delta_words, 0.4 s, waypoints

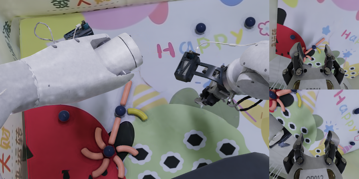R 184 849 282, -30 94 15, 45 0 89, 74. L -91 857 342, -20 94 29, 82 0 57, 75. Camera 1042, 0 95 32, 100 0 0

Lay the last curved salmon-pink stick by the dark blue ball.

R right 0 tipaway 0 open 1 L left 2 up 7 away 9 tipaway 0 open 1
